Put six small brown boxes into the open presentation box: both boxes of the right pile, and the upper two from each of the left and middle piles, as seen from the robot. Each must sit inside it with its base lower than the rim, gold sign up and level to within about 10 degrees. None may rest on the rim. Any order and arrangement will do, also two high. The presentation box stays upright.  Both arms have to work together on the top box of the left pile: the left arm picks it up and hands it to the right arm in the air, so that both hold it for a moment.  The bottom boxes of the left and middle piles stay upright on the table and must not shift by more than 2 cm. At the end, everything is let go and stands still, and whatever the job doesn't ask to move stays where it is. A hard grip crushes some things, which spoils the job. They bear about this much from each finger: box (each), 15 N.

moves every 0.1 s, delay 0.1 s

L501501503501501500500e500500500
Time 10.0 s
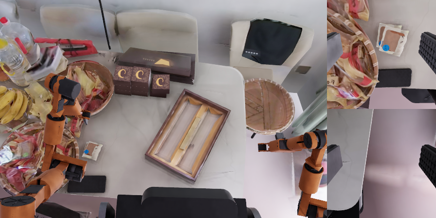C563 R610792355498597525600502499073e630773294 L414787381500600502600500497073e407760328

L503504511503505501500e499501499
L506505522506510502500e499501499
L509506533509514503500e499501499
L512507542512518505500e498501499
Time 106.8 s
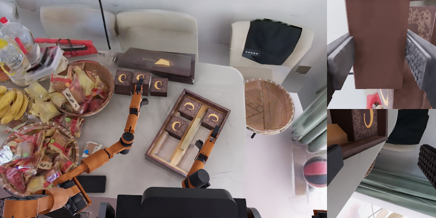C563 R562810383543542580522409536072e576781257 L483814445515530594494595470043e417772314

L569492477495512500500e516499504
L579491470494514500500e519498504
L582490465494515500500e520497504
L576489463495515500500e519497504
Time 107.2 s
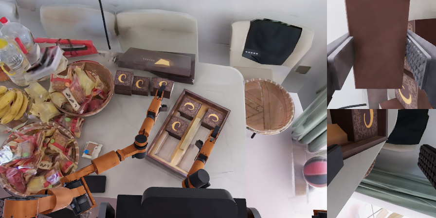C563 R562810383543542580522409536072e576781257 L512812433532538587486593465043e422772315

L561490468496513501500e515497503
L537494479497508500500e510498502
L514497491499503499500e504499500
L503499498
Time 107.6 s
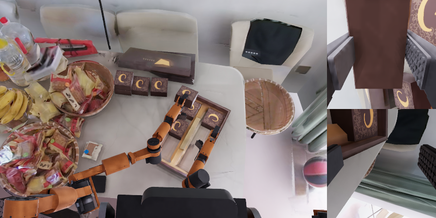C563 R562810383543542580522409536072e576781257 L529808423543541581482591464043e427771316

hold
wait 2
L506504498499501500500e504500500
L517510493498503500500e511499499
L520511491499504500500e512500498
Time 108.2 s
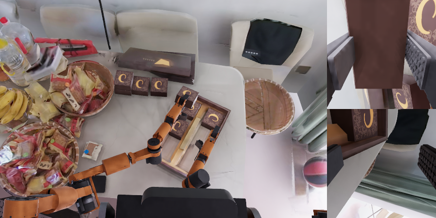C563 R562810383543542580522409536072e576781257 L531810422544542580480591463043e428771316

L511505495e507500499
L503501499
hold
hold
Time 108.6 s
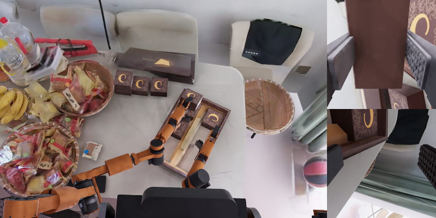C563 R562810383543542580522409536072e576781257 L534811421545542579479591464043e430771316

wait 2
L501503500
L503506500
L502506501e511506487
L501505500e511507485
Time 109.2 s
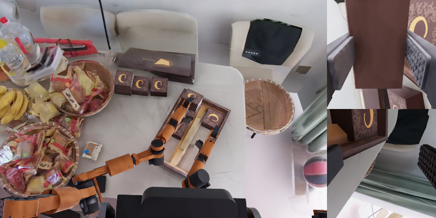C563 R562810383543542580522409536072e576781257 L535813421546542579479591464043e432771314

L501506499
L501507499
L500507500
L500507500
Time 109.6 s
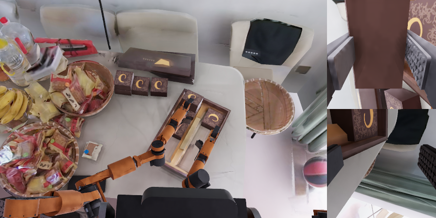C563 R562810383543542580522409536072e576781257 L535816421546542579479591464043e435773311

L500504500500500500531e506502493
L500502500500500500531e505502493
L500502499500500500523
L500502500500500500507
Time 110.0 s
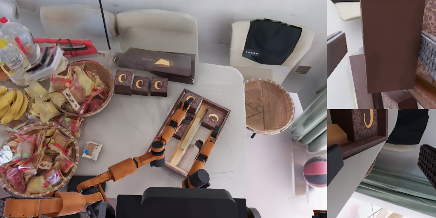C563 R562810383543542580522409536072e576781257 L535817421546542579480591464072e436773309

hold
L500502500
hold
hold
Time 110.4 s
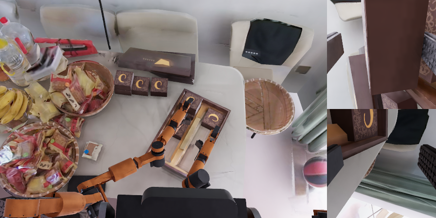C563 R562810383543542580522409536072e576781257 L535818421546542579479591464072e436773309

L498501496
L496500493
L494501491
L494501491
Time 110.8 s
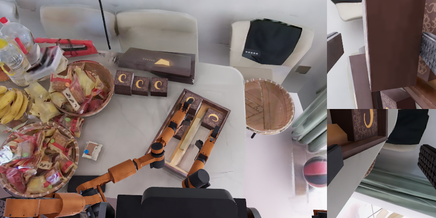C563 R562810383543542580522409536072e576781257 L534817419546541579480591464072e435774307

L497501495
L497501495
L496501493
L496501494
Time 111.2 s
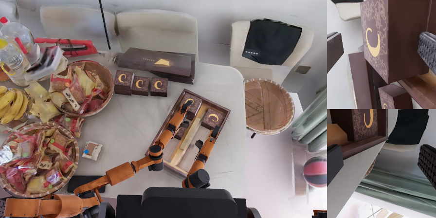C563 R562810383543542580522409536072e576781257 L533817416546541579480591464072e433776305

L498496497e501503493
L499491499e501502495
L498490499
L499488498
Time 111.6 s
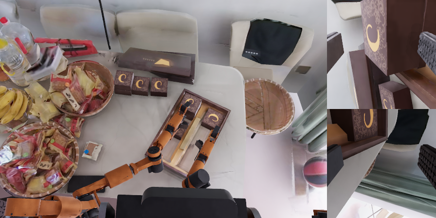C563 R562810383543542580522409536072e576781257 L532814415546542579480591463072e431777304

L499488499
L498489499
L499494499e502501496
Le504502495
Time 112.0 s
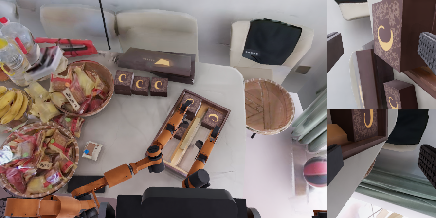C563 R562810383543542580522409536072e576781257 L531810415546541579480591464072e430777304

hold
hold
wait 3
L487500508499498501500e494499504
L454497525497493501500e478496514
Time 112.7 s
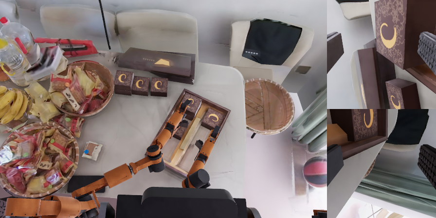C563 R562810383543542580522409536072e576781257 L531811415545543578480590462072e427776305

L421492540494489502500e461492522
L406486543493488503500e453487527
L417482535494489501500e456486524
L446486521496493501500e470489516
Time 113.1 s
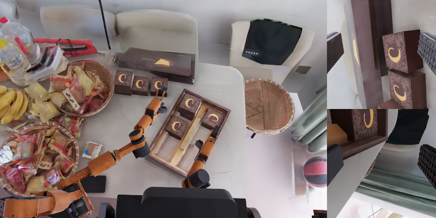C563 R562810383543542580522409536072e576781257 L493805433529551581485586451072e415773313

L478494508e488495507
L497499501
hold
hold
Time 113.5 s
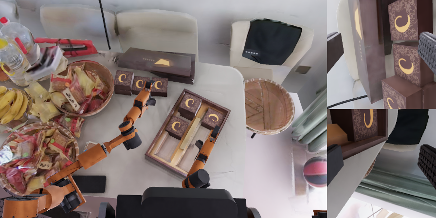C563 R562810383543542580522409536072e576781257 L490804435528553580485585450072e410769318

hold
L492502509499499501500e499497505
L471506532498496503500e500490515
L447507555496492504500e501482527
L432505566495490503500e501475533
L431501562495490500500e501473533
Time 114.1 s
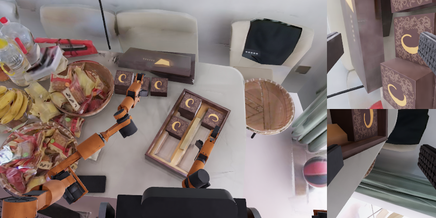C563 R562810383543542580522409536072e576781257 L471808454517558579485581444072e410765325

L440498548495490498500e502475528
L464497529497493498500e502483518
L487498511e501493507
L498499502
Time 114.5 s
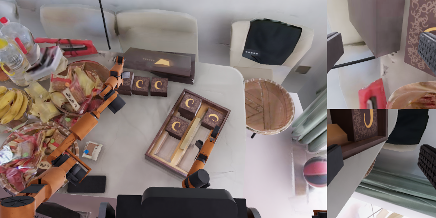C563 R562810383543542580522409536072e576781257 L454806468511561578493579439072e411757333

hold
hold
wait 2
L501501506
L503502512
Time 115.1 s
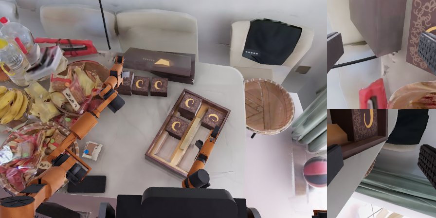C563 R562810383543542580522409536072e576781257 L455809469510562578492579439072e412756334

L503501508
L503499509
L502502512500501500500
L502500509
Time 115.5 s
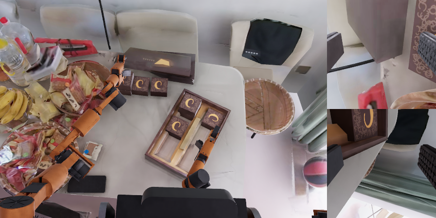C563 R562810383543542580522409536072e576781257 L456809473511562578492579439072e415753337

L502500509
L503502512
L503500509
L503500509
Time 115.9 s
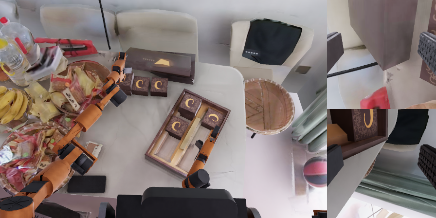C563 R562810383543542580522409536072e576781257 L457810476511562578492579439072e418749340

L503502512
L503499509
L501503506
L501510505
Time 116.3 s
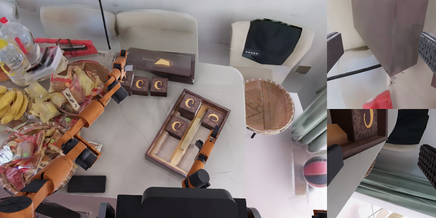C563 R562810383543542580522409536072e576781257 L457811480511562578492579439072e421746343

L501509501
L501505498
L500504494
L499501491
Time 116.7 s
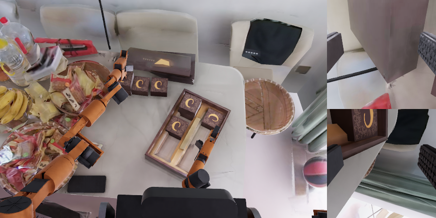C563 R562810383543542580522409536072e576781257 L459813480512561578492579439072e422746343

L499501489
L498502488
L499502489e487509493
L498502489e488507494
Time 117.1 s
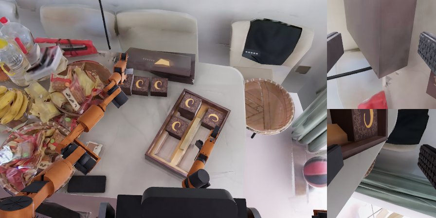C563 R562810383543542580522409536072e576781257 L458813475512561578492579439072e419751339

L499500494
L499501494
L500500492
L499501493
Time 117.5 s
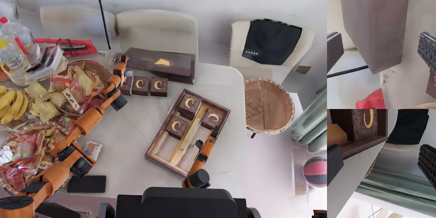C563 R562810383543542580522409536072e576781257 L458813472512561578492579439072e415753337

L499497498
L500491501
L500488500
L500488498
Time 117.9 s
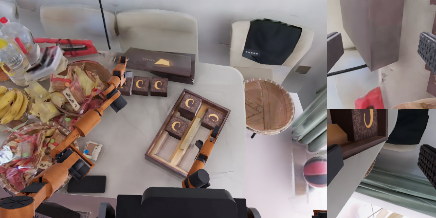C563 R562810383543542580522409536072e576781257 L458811471512562578492579439072e414754337

L499488497
L499488496
L499493498
hold
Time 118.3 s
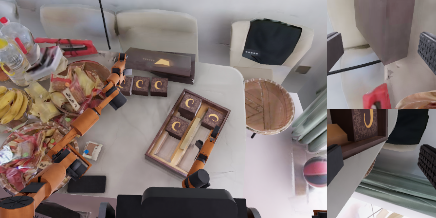C563 R562810383543542580522409536072e576781257 L458805471512561578492579439072e412754337

hold
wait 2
L497501499e497500500
L490501495502499502500e491504495
L482502491504497504500e484509489
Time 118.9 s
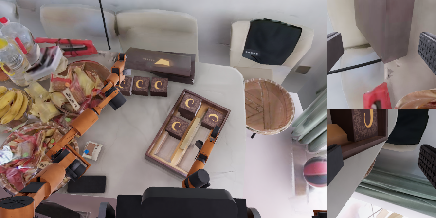C563 R562810383543542580522409536072e576781257 L455805469510560580492580441072e408755334

L477503485506496505500e477513484
L478502479509496504500e471515478
L482501472510498504500e467516474
L490499465511500503500e466514471
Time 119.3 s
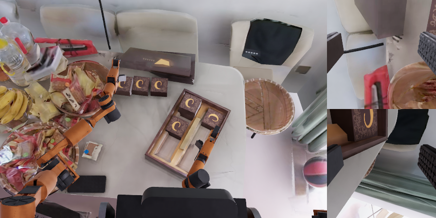C563 R562810383543542580522409536072e576781257 L447805462503550586491586450072e398760327

L498497461511501500500e466512471
L505498457510503498500e468509471
L510497457509504497500e471507473
L512497460507504496500e476504477
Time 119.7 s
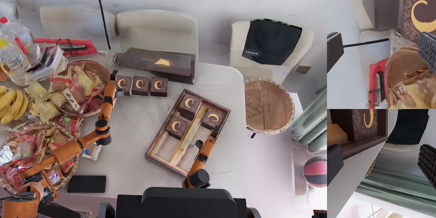C563 R562810383543542580522409536072e576781257 L449803443509535593494594465072e385764316

L511497467505504496500e482502482
L506498480503503498500e489501489
L502500492e496500496
hold
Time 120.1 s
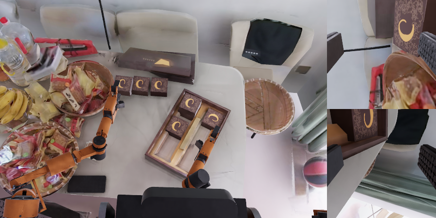C563 R562810383543542580522409536072e576781257 L451802436513531594496595469072e380765311

hold
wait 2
L499504502501499500500e503501500
L498514507502499500500e509504501
L497527511503499500500e515506501
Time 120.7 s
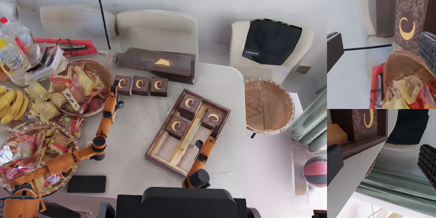C563 R562810383543542580522409536072e576781257 L450805437512530595496595470072e381766312

L501537511503499500500e520508502
L504541507502501500500e521507503
L505539502e518506502
L503527499500502502500e512504501
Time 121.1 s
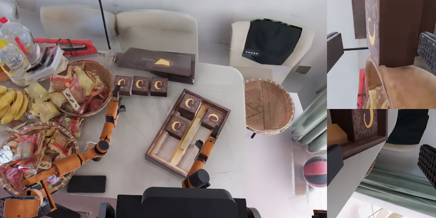C563 R562810383543542580522409536072e576781257 L450822440512527595497596473072e388768312

L503510500e505502500
L501502500
hold
hold
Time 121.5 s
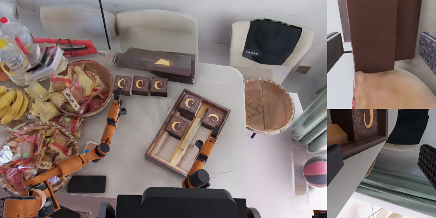C563 R562810383543542580522409536072e576781257 L451825440513528595496596473072e391769312

hold
L501500506
L502499511
L503498513500500499500e513504500
L503498513e514505499
L503498513
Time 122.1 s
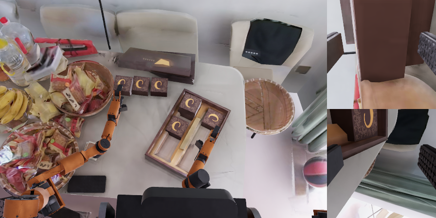C563 R562810383543542580522409536072e576781257 L452824445513527595497596473072e394769314

L504499512
L502498508
L501499504
L501500504
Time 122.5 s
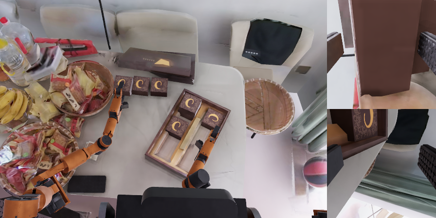C563 R562810383543542580522409536072e576781257 L453824448513528595497596473072e397769315

L501499505e506502500
L501499505e506502500
L501498502499500500495
L501496500499500500495
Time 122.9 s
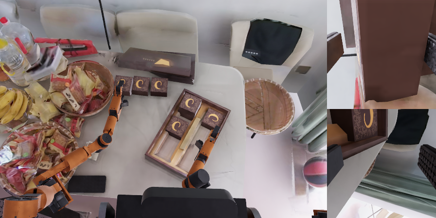C563 R562810383543542580522409536072e576781257 L454823450513528595496596473072e398769315

L500495500500499500495
L500495500500500500495
L500495499500500500495
L501495499500500500495
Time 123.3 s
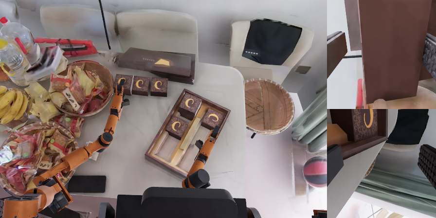C563 R562810383543542580522409536072e576781257 L455821450513528595497596473064e398769315

L500496500500500499495
L500495500500500500495
L500497499500500500495
L500500500500500500495
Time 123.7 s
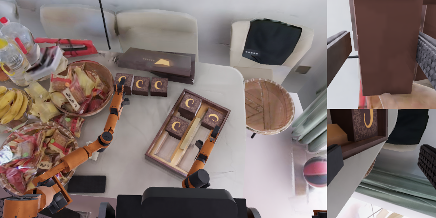C563 R562810383543542580522409536072e576781257 L455819449513527595497596473057e397769315

L500500500500500500495
L500500500500500500495
L500500500500500500495
L500500500500500500495
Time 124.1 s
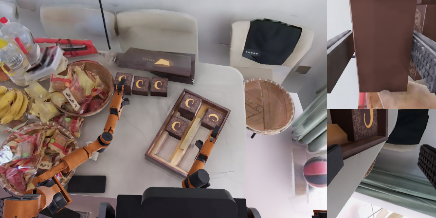C563 R562810383543542580522409536072e576781257 L455819449513528595497596473051e397770315

L500500500500500500495
L500500500500500500495
L500495499500500500495
L501490498500500500495
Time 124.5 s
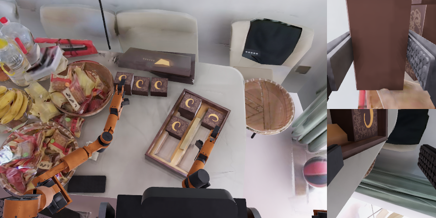C563 R562810383543542580522409536072e576781257 L455817449513527595497596473043e396770314

L501488497500500500495
L501489497500500500495
L501494499500499499495
L500499500500499499508
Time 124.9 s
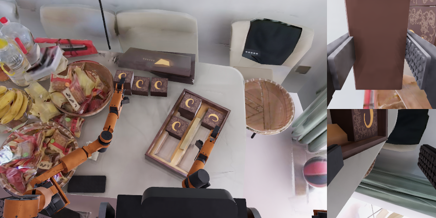C563 R562810383543542580522409536072e576781257 L455814449513527595497596473042e395770313

hold
hold
hold
L505499497500501501500e500501499
L517498490499503501500e503504495
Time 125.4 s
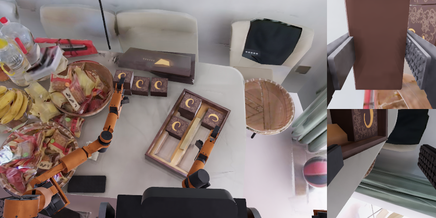C563 R562810383543542580522409536072e576781257 L456814448513528595496596473042e396771312

L532497480498504500500e507508490
L546496471498505500500e512511486
L554493464497507501500e515513483
L558491458496508500500e516513480
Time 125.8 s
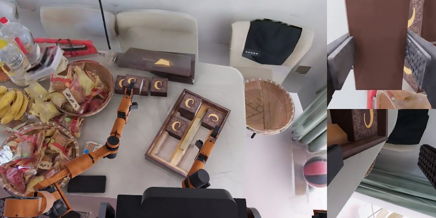C563 R562810383543542580522409536072e576781257 L475811434521531593491595470042e400775306

L558489455496508499500e517513479
L555488454496509500500e517512478
L548487457495509500500e515511479
L539488462496508499500e513508482
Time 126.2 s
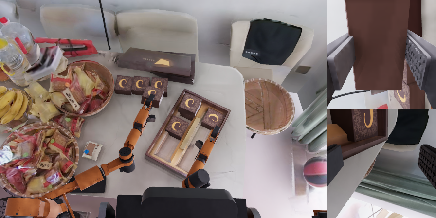C563 R562810383543542580522409536072e576781257 L495806417531536588486593466042e406779299

L529490471497506498500e510506486
L517494482498504499500e507504491
L507497493e503501497
hold
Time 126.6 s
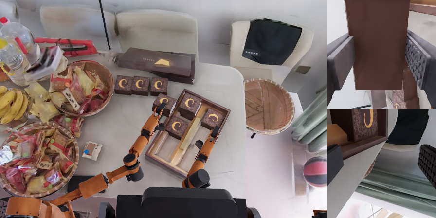C563 R562810383543542580522409536072e576781257 L503804409538538584485592465042e409781294

hold
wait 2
L517510487499502501500e513504489
L549525462497508501500e535510469
L557526456496509500500e538510464
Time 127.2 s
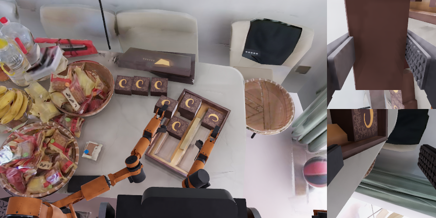C563 R562810383543542580522409536072e576781257 L515810399543541580481591463043e414782289

L529513477498504499500e520504481
L506503495
hold
hold
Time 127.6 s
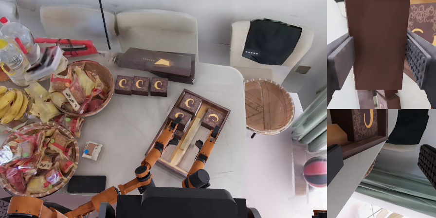C563 R562810383543542580522409536072e576781257 L520812395545542579481591463043e421784284

hold
L499503501500500501500
L499506503500501503500
L500507502
L500505501e508502489
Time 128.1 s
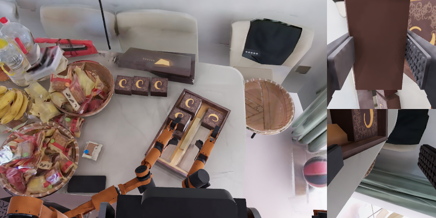C563 R562810383543542580522409536072e576781257 L519814396544543579478590463043e421784283

L500506500e510502486
L500507499
L500506500
L500506500
